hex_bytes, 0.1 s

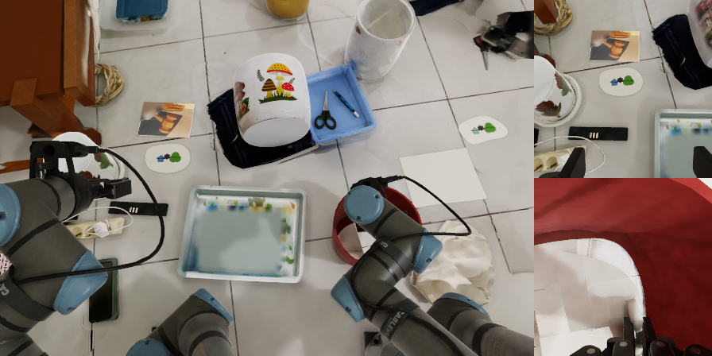R 288 957 193, 42 91 6, 90 -42 13, 10. L -360 686 234, 1 89 47, 100 0 -3, 88. Camera 1117, -3 94 33, 100 4 0

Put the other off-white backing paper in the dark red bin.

8027F5811800800800FFE800800800800800800000
